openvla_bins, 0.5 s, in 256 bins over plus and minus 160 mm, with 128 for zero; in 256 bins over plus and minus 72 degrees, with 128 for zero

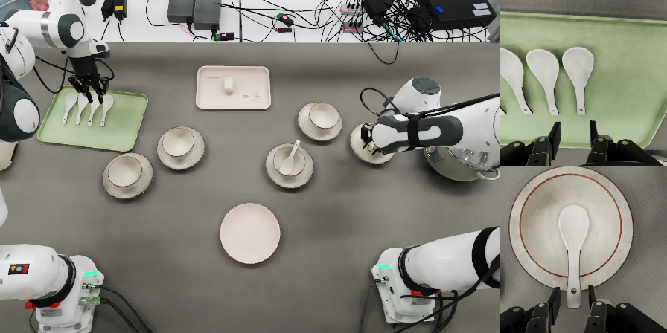R 432 -65 1073, -3 40 92, 75 62 -24, 35. L -577 -248 1113, -6 74 67, 100 6 2, 36. Camera 1039, 3 -39 -92

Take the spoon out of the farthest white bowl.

128 128 127 129 128 129 104 128 128 128 128 128 128 104
